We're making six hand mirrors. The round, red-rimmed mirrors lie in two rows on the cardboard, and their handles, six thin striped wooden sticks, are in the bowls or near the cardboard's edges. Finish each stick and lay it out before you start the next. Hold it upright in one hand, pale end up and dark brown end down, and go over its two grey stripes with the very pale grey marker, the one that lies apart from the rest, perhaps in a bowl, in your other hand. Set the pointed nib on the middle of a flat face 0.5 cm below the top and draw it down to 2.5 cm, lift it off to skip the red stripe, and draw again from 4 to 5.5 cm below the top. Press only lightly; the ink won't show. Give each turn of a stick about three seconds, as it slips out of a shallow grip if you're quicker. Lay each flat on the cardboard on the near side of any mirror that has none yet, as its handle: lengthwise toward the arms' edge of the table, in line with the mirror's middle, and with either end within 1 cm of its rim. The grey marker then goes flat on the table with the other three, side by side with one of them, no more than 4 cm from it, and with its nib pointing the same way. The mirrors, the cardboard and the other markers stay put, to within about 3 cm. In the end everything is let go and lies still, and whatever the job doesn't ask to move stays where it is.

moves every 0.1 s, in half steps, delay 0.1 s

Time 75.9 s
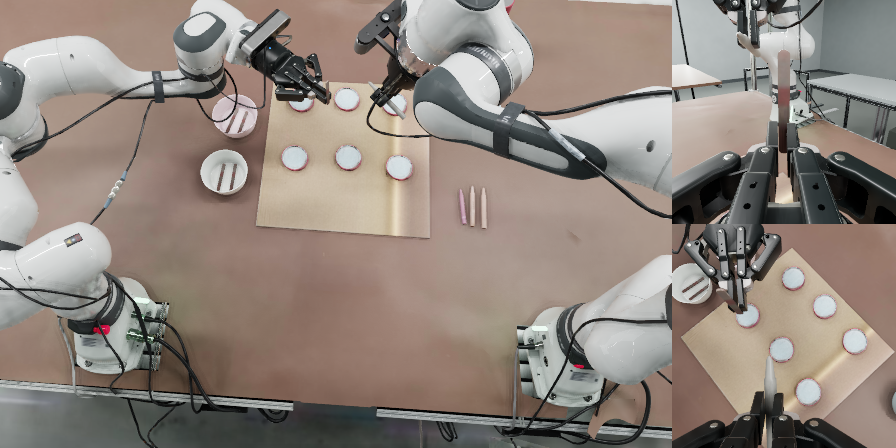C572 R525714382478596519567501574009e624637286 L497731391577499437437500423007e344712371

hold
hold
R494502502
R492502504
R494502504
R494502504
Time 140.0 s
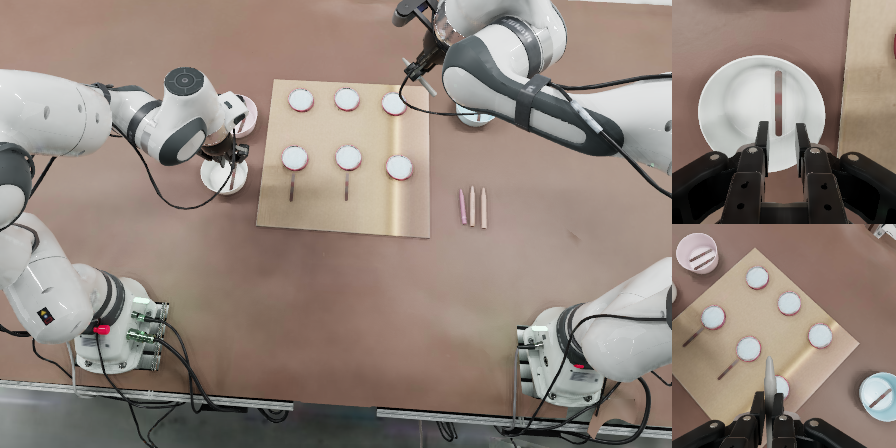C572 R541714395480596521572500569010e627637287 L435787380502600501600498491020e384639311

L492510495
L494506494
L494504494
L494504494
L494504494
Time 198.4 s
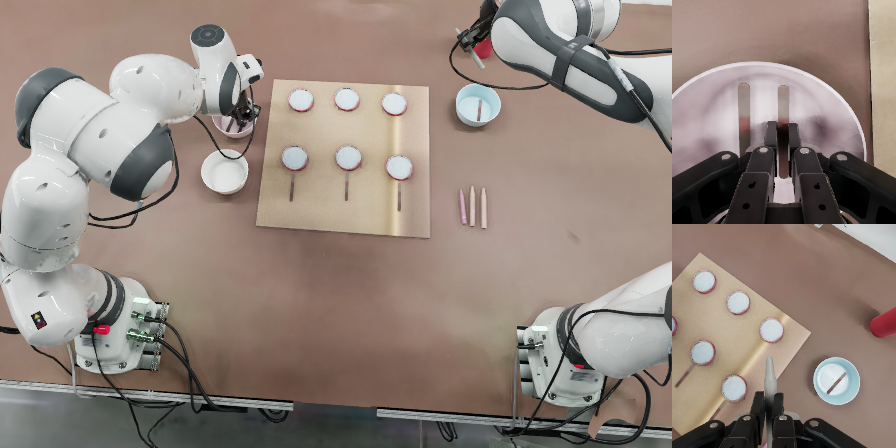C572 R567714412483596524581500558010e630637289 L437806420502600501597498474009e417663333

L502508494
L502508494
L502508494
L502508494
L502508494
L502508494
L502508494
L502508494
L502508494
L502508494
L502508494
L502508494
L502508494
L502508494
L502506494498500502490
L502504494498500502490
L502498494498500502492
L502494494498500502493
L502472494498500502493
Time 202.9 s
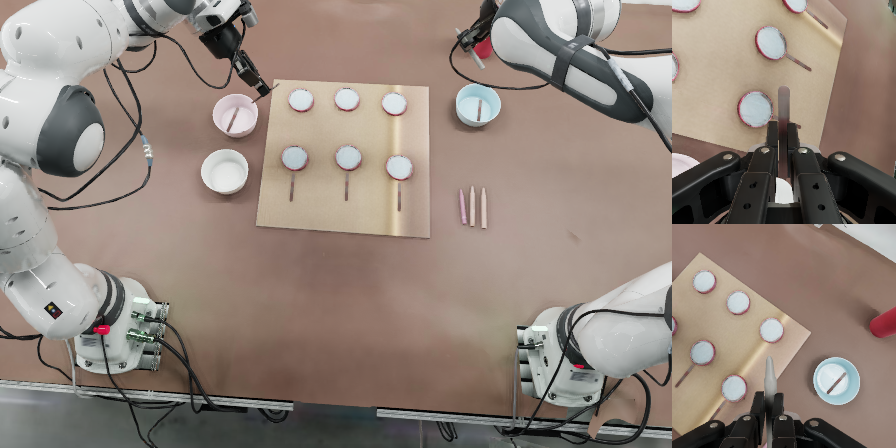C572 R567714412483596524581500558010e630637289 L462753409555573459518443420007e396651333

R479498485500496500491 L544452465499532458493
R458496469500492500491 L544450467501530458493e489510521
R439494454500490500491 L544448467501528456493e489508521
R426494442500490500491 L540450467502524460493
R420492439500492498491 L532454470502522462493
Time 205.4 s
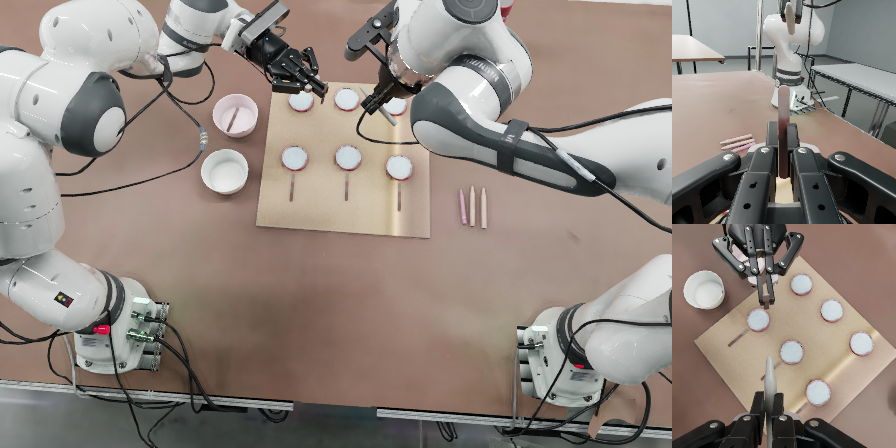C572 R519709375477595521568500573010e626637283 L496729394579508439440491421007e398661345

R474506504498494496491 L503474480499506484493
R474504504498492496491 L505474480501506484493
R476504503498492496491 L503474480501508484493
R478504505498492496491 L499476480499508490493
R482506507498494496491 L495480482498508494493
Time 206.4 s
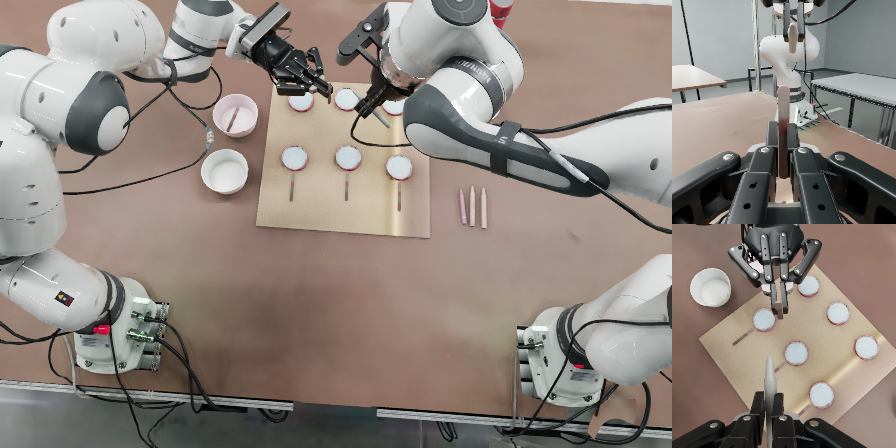C572 R516709374477595520565500576010e624637284 L498727393578500438438501422007e399662347

R497502508 L495490490
R500500504 L498494494
R504498502 L498496496
R506496498 L498498496
R504498496 L498498496
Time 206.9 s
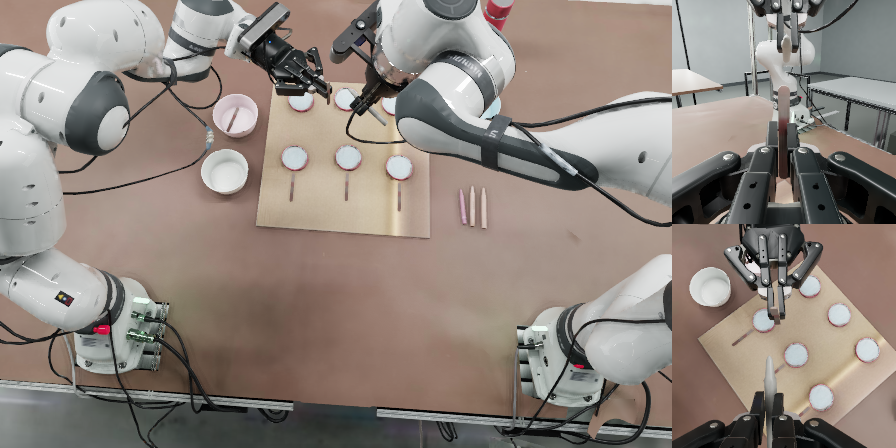C572 R515710376478596519564499576010e622638286 L497725392577498437437501423007e399662347

R504498496
R504498496
R504498496
R504498496 L498502498
R504498496 L498504496
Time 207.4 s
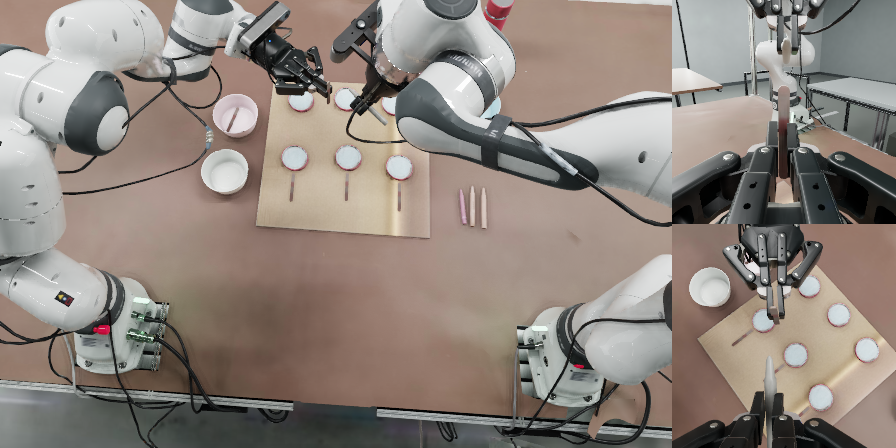C572 R515710376478596519564499576010e622638286 L498725392577498437437500423007e398662347

R504498496 L498504496
R504498496 L498504498
R504500496
R504500496
R502502496
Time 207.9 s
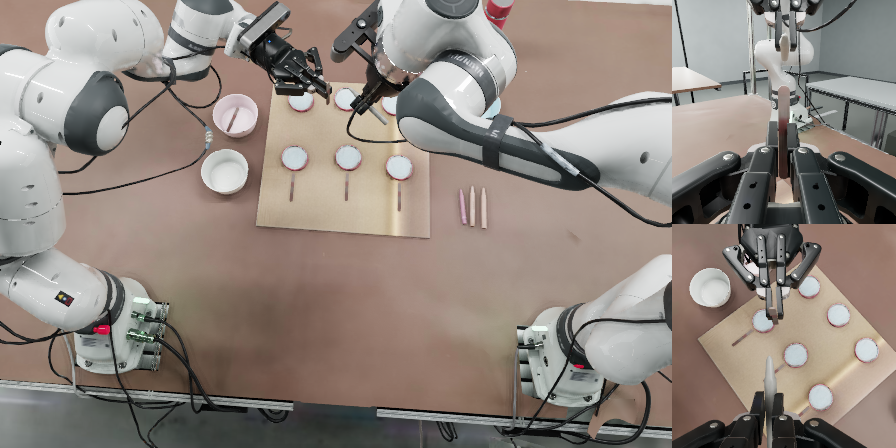C572 R515709376478596520564499576010e622638286 L497725391577499436436500423007e398662347

R502504496
R502504496
hold
hold
hold
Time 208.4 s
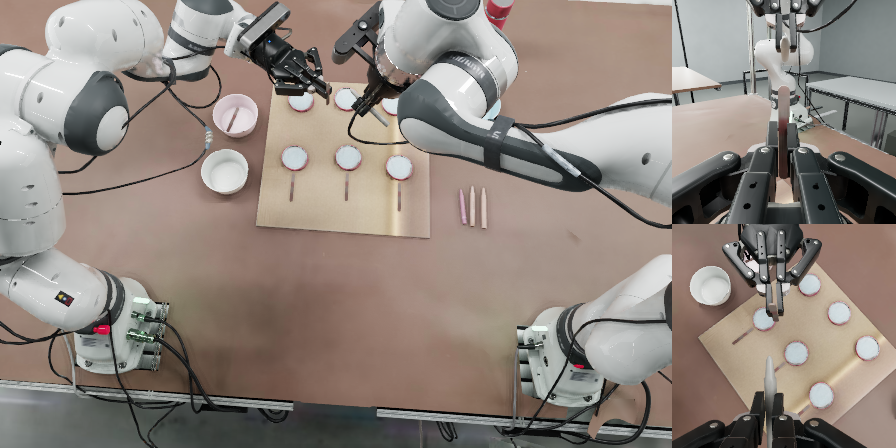C572 R516710375478596519565500576010e622637286 L497725391577499436436500423007e398662347

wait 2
R489508509
R481516515
R473524522
R466530528
R460536533
R458536535
R462526530
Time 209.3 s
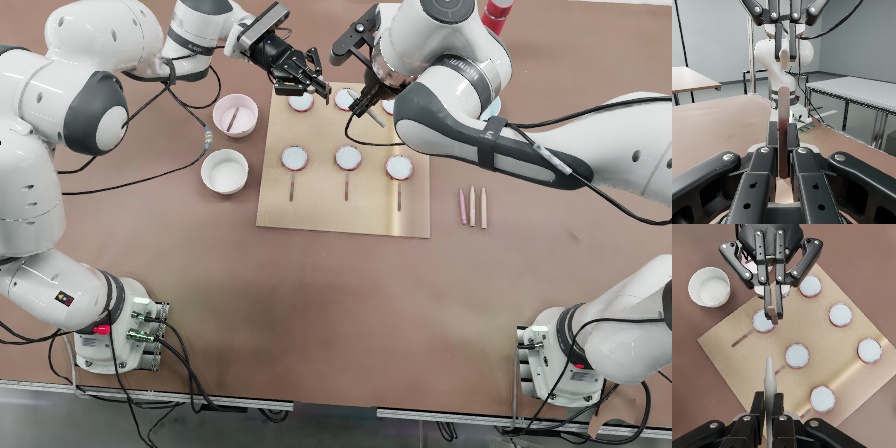C572 R514713376478596519565500576010e621638287 L497725391577499436436500423007e398662346

R462520530
R464516530
R464514528
R468514526
R468516526
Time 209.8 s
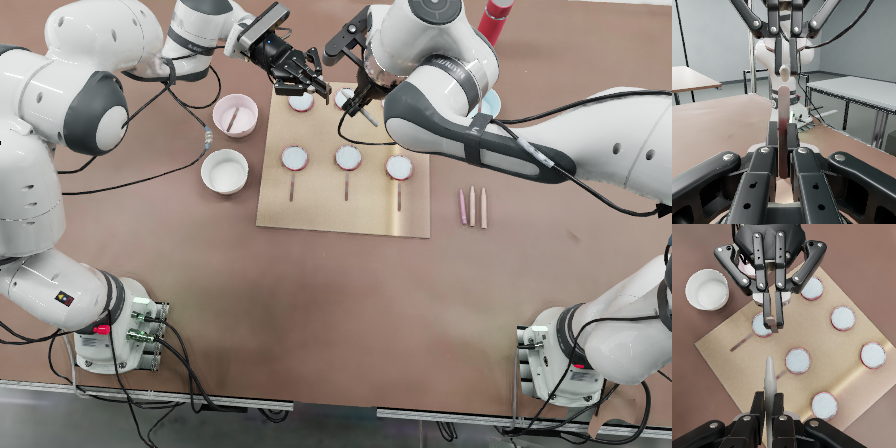C572 R511716379477596519565500576010e618639290 L497725391577499436436500423007e398662346

R468516526
R468514526
R470514526
R471510522
R475508520
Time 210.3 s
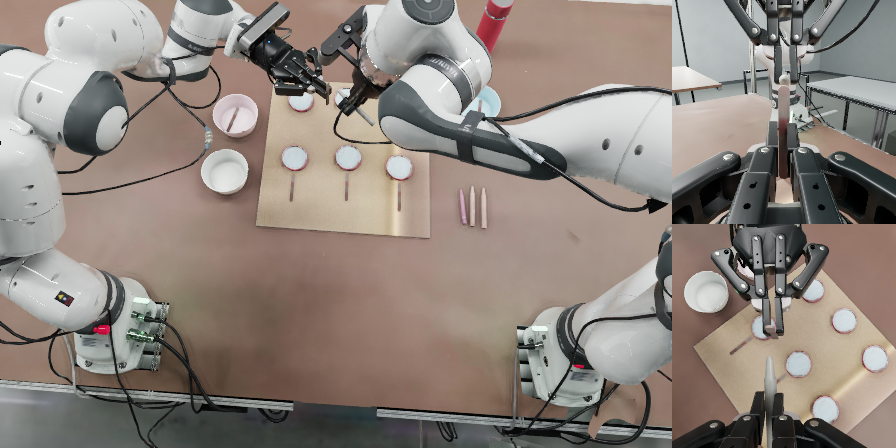C572 R509718380477596519565500576010e616639292 L497725391577499436436500423007e398662346

R477506517
R477506517
R477506517
R481506517
R487506513
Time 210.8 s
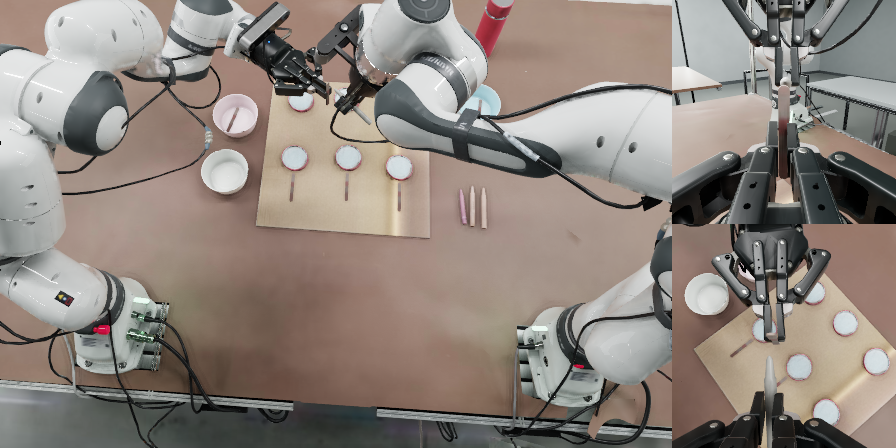C572 R508718381477596519564501576010e615640293 L497725391577499436436500423007e398662346

R493504508
hold
R504496500
R506496498
R506496496
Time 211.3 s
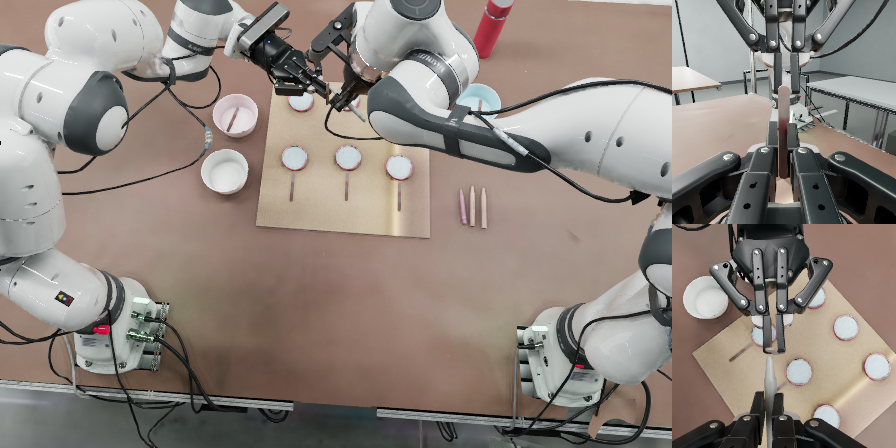C572 R506719383477596519564500577010e613641295 L497725391577499436436500423007e398662346

R506498496
R506498494
R506498494
R506498494
R506498494
R506498496
R506498496
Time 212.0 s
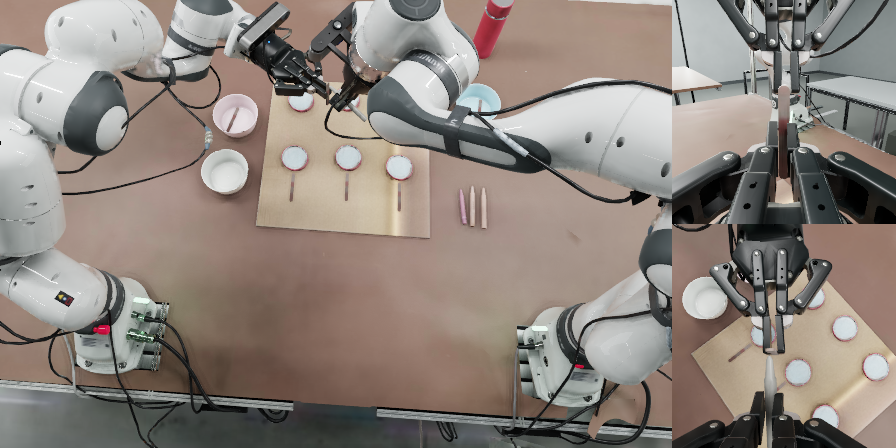C572 R506719383477595519564500577010e613641295 L497725391577499436436500423007e398662346

R506500496
R506502496
R506504496
R504502498
hold
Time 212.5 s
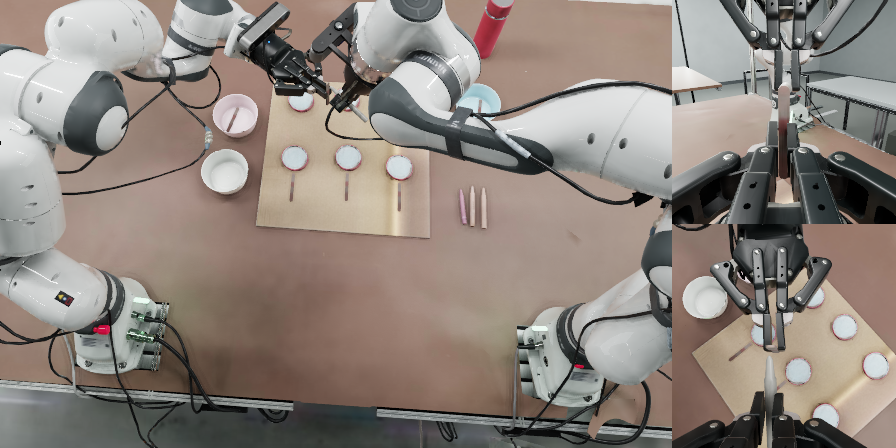C572 R506719383478595519565500576010e613641294 L497725391577499436436500423007e398662346

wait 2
R498500504
R494500506
R493500508
R491502511
R491502511
R489502513
R489502513
R489502513
R489502513
R489502513
R489502513
R491502511
R493504508
R494502504
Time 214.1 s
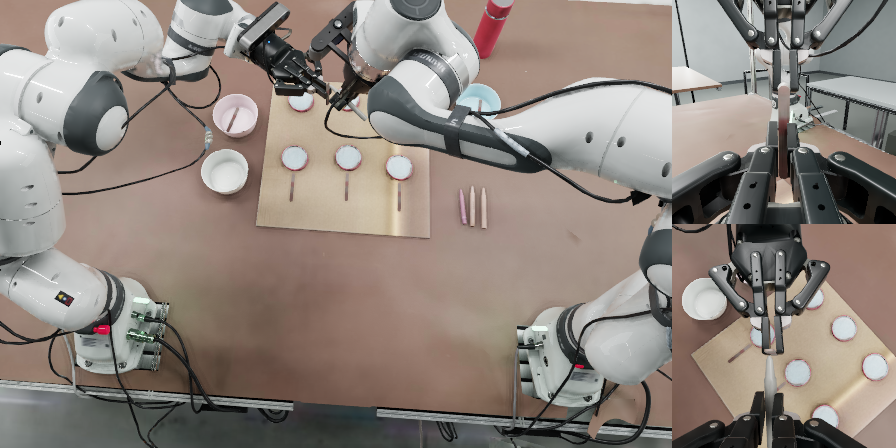C572 R506719383477595520565500576010e613641295 L497725391577499436436500423007e398662346

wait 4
R498500498
R498504498
R500508500498500500491
R500512500
R500516500
R500518500498500498491
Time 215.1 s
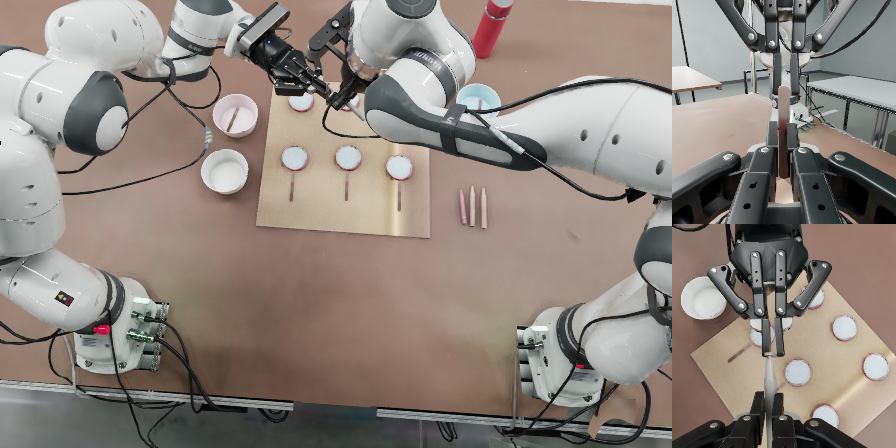C572 R505720384478596519565500576010e612642296 L497725391577499436436500423007e398662346

R500518500
R500518500
R500516500
R500514502498500498491
R500512502
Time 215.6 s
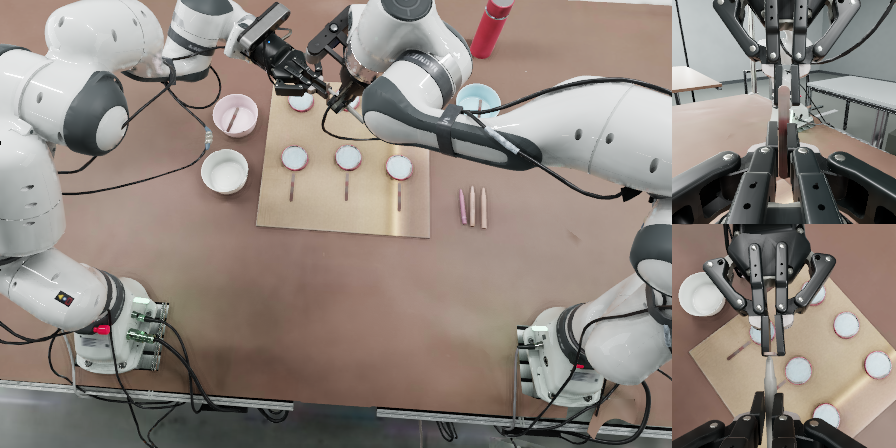C572 R505722384479596518564500576010e611642297 L497725391577499436436500423007e398662346

R500512502
R500510502
R500508502
R500506502
R500504502
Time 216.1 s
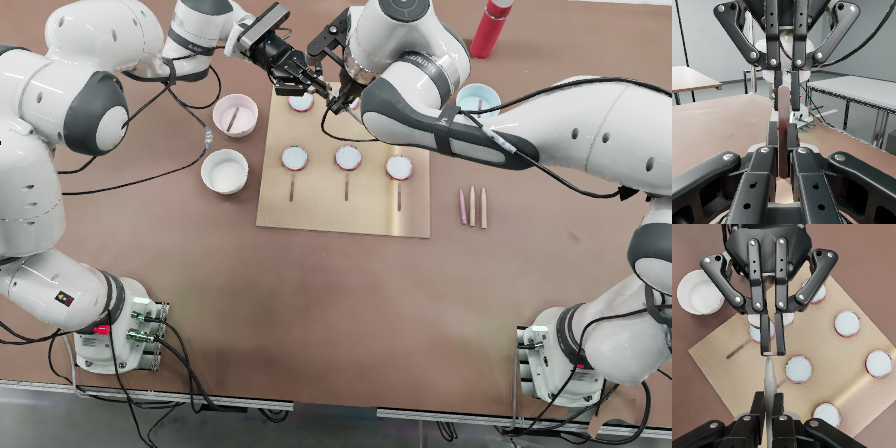C572 R505723384480596517564500576010e610642297 L497725391577499436436500423007e398662346

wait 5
R506500496
R511500491
R513504489
R517506487
R517512487
R515516487
R515516487
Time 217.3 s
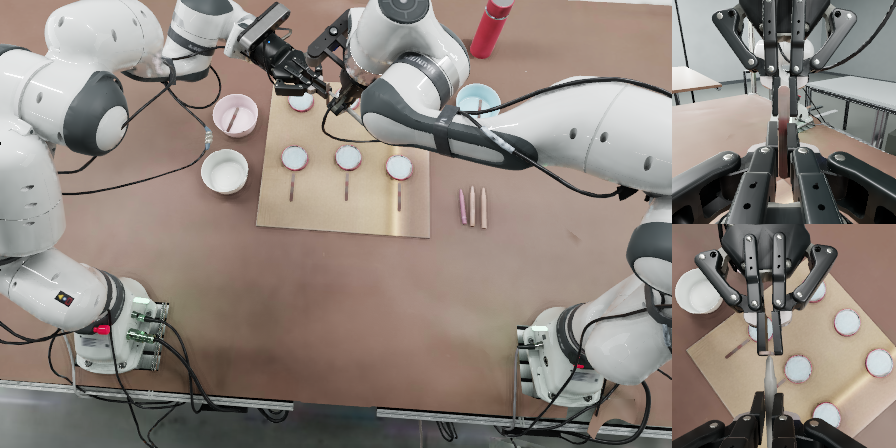C572 R505725384480597517565500576010e610642297 L497725391577499436436500423007e398662346

R513514489
R509512491
R509510491
R507508492
R507508492
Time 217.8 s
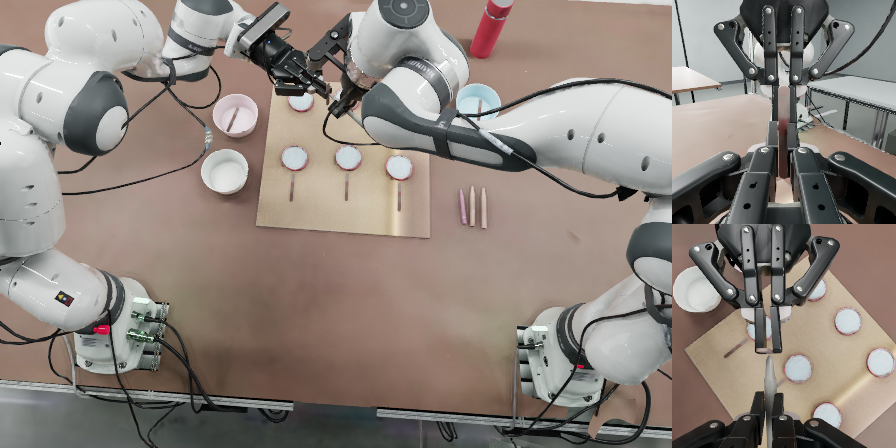C572 R506727384480596517565500576010e610642297 L497725391577499436436500423007e398662346

R507506492
R507506492
R507506492
R507506492
R507504492
R508500494
R506496494
R506494494
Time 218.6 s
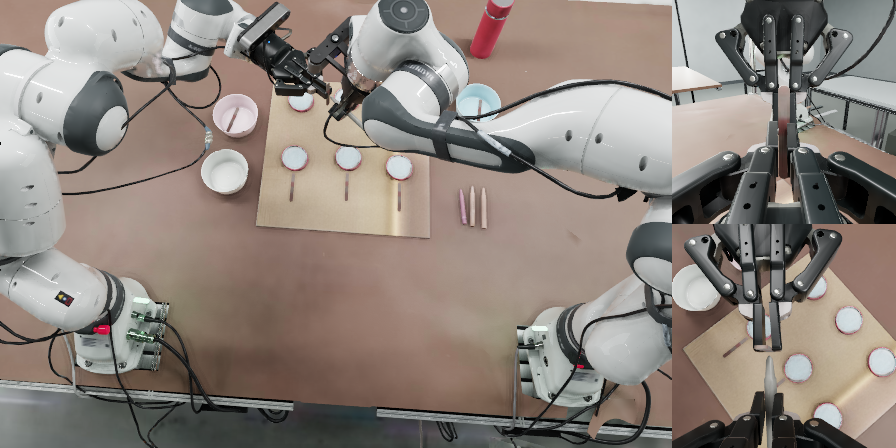C572 R506728383480596517565500576010e610642297 L497725391577499436436500423007e398662346

R506492494
R504494496
R504496496
hold
hold
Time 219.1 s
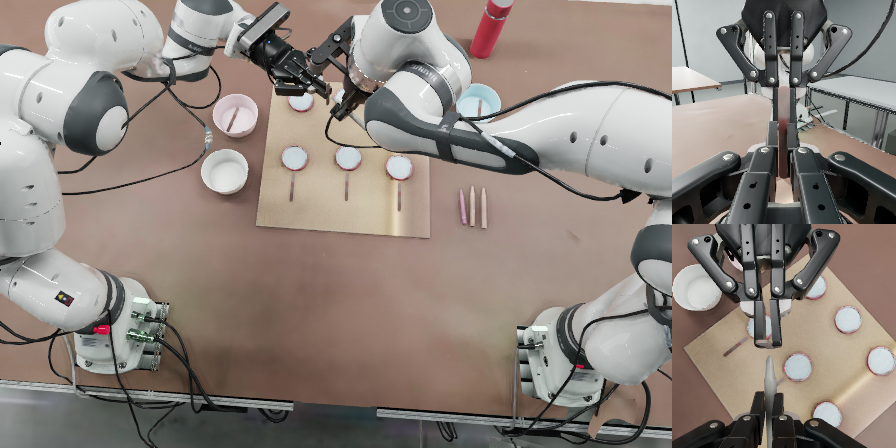C572 R507727383480596518565500576010e611642296 L497725391577499436436500423007e398662346

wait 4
R494500502
R490498505
R488498507
R487498509
R485498509
R485498509
R485498509
R485500509
R485500509
R487502509
R488504507
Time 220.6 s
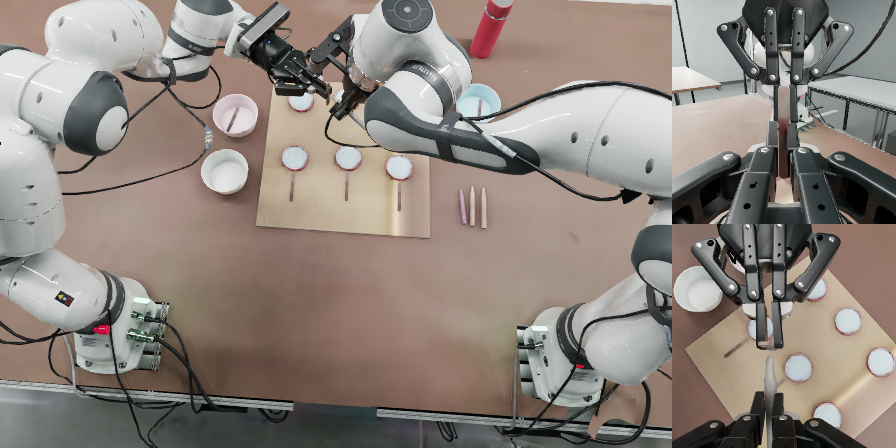C572 R506727383479596518565500576010e611642296 L497725391577499436436500423007e398662346

R494504504
hold
hold
hold
hold
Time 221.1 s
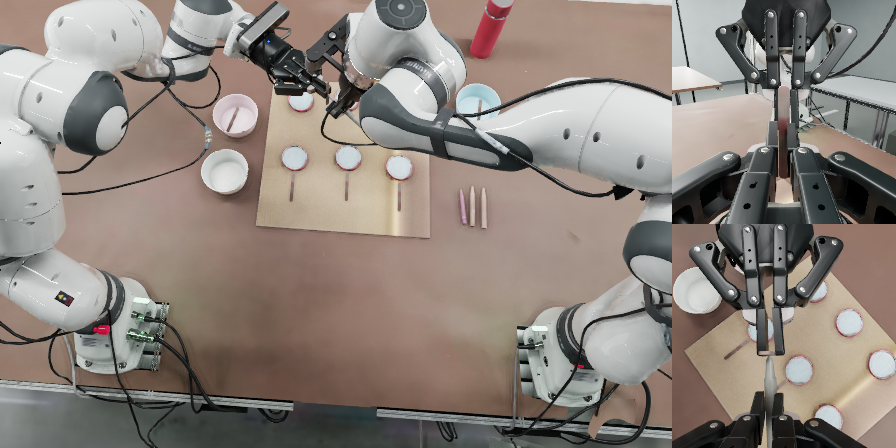C572 R505727384480596517564500576010e610643298 L497725392577499437437500423007e398662346

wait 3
R502502498
R502506498
R502510498
R502514498498500498491
R502516498
R500520500
R500520500
R498518500
R498516500
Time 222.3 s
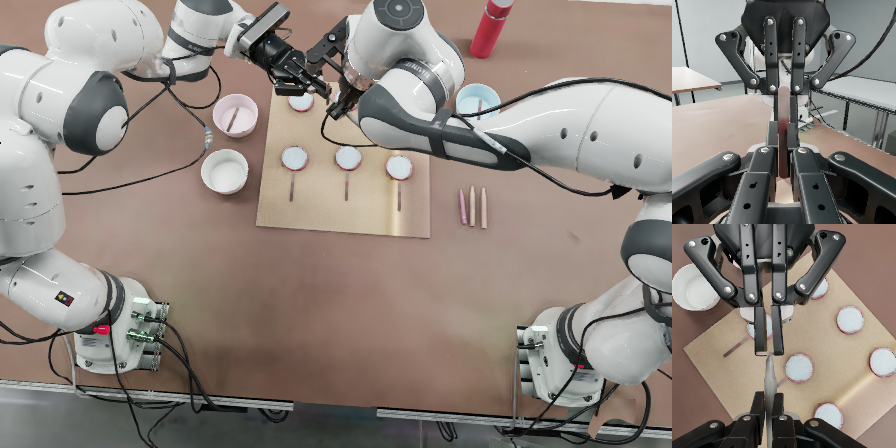C572 R505729384481597516564500576010e609643298 L497725391577499436436500423007e398662346

R498512500498500500491
R498510500
R498510500
R504508496
R509506491
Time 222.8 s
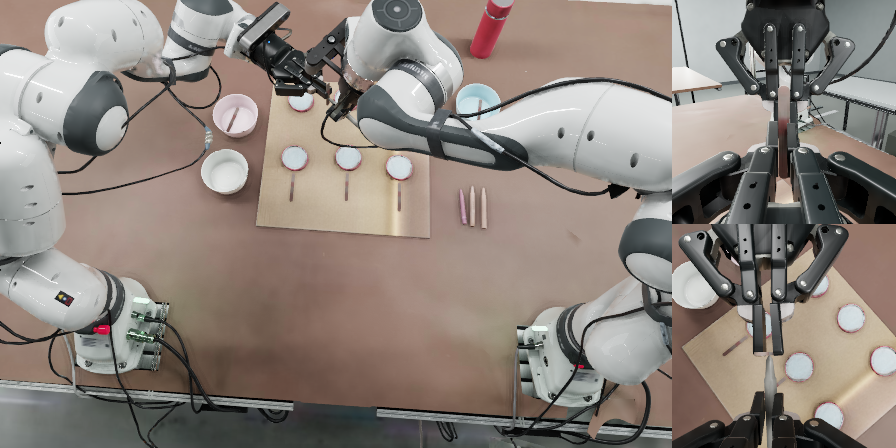C572 R505730384482597516565500576010e609643298 L497725391577499436436500423007e398662346

R531502478
R550496465
R568478464502502502491
R580460469
R583442481504504506491
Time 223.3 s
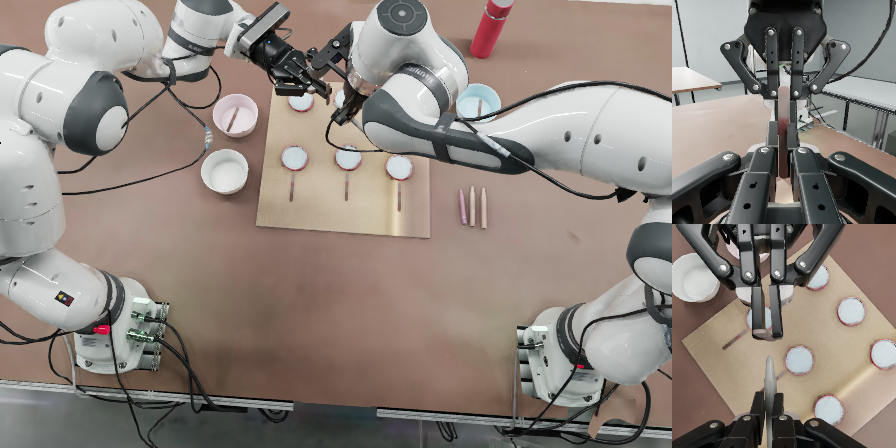C572 R509730381482597515565500576010e611642296 L497725391577499436436500423007e398662346

R584434491504504506491
R580436497504504506491
R576438499502504504491
R564450498502504504491
R554462497502504504491
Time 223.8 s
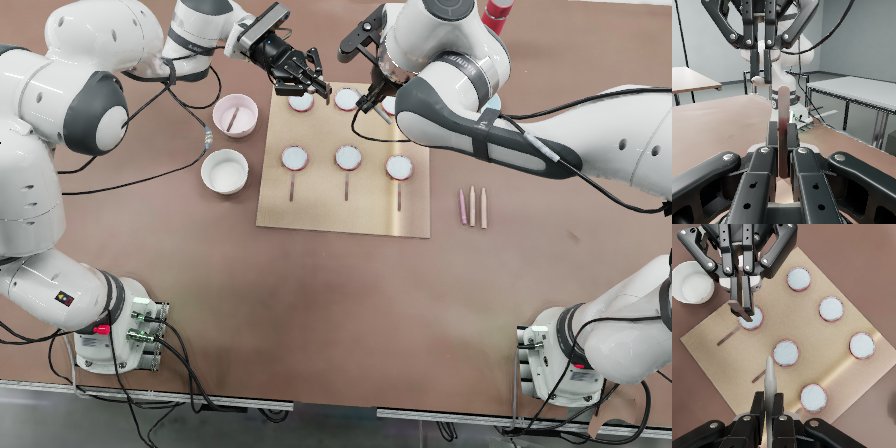C572 R519718382480596519567499574010e620638289 L497725391577499436436500423007e398662346

R540480492
R529494490
R523500489
R521502491
R521502491
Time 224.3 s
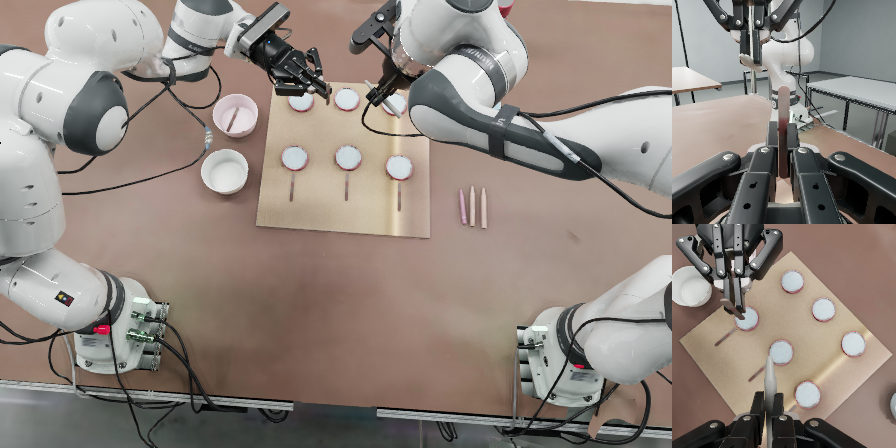C572 R523714382479596520568499574010e623637287 L497725391577499436436500423007e398662346

R519502491
R520500493
R514498493
R508498496
hold
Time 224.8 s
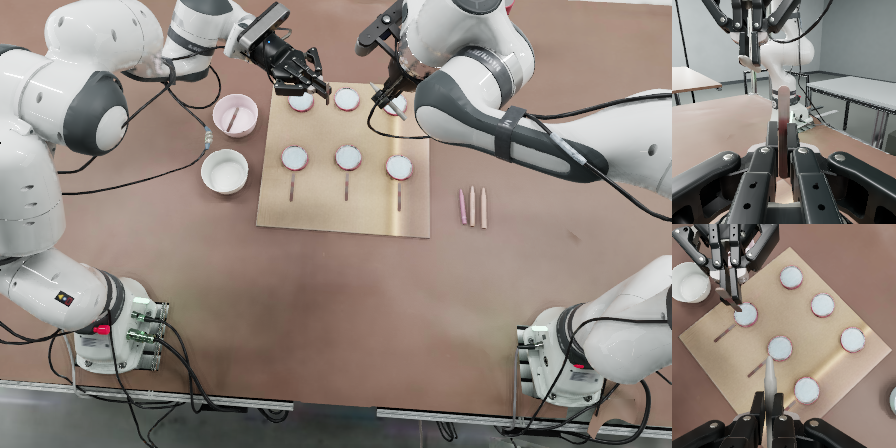C572 R525714381479596520568500573010e625637285 L497725391577499436436500423007e398662346

R496500502
R494502504
R492502504
R492502504
R494502504
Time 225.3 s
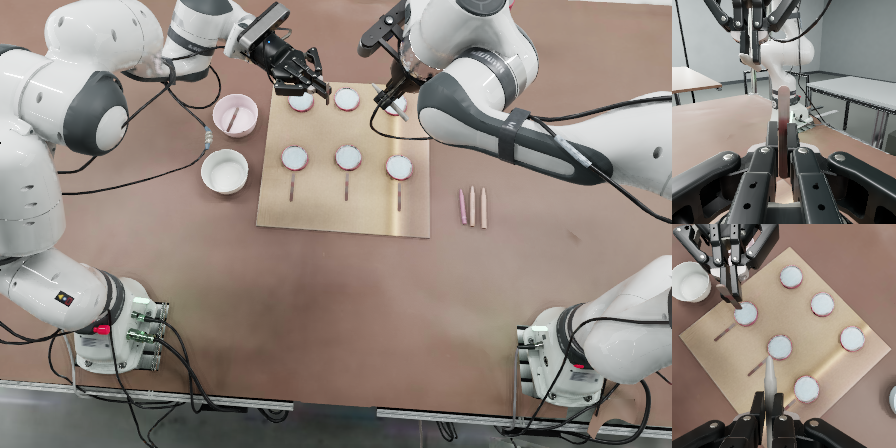C572 R526714381479596520568500573010e626637284 L497725391577499436436500423007e398662346

R494502502
R494502502
R496502502
R496502502
R496502502
R496502504
R496502504
R498500504
hold
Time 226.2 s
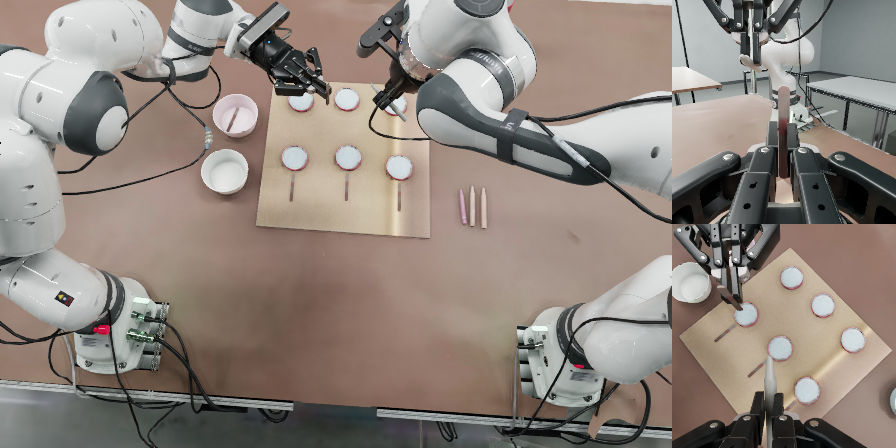C572 R525714381479596520568500574010e625637285 L497725391577499436436500423007e398662346

R498496502
R498496502
hold
hold
L498508502499500508493
